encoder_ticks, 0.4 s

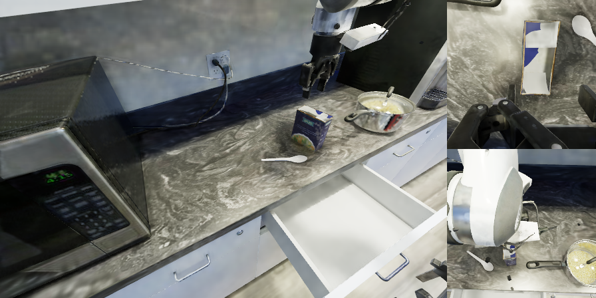R joints 9 27 -13 -85 6 111 -14, 690 -24 194, 0 1 -100, -13 99 1, 71. Camera 327 460 464, 69 -29 -66, -46 -88 -9
2146,2353,1896,1083,2120,3312,1883,71

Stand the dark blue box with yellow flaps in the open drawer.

2153,2333,1893,974,2112,3403,1887,72
